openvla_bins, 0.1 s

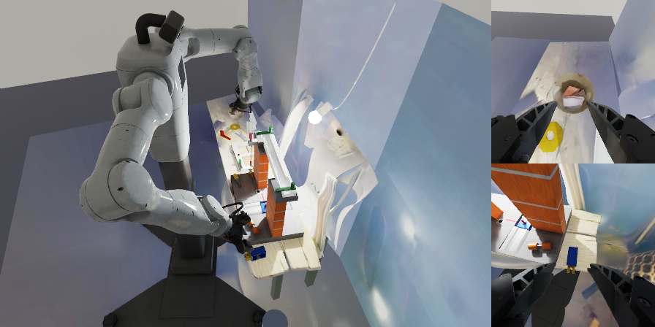R 3 270 1065, 51 47 72, 38 63 -68, 60. L -42 -310 1759, -26 20 94, 90 -30 31, 52. Camera 1058, 0 -73 -69

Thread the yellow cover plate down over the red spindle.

128 128 128 128 128 128 194 128 128 128 128 128 127 164
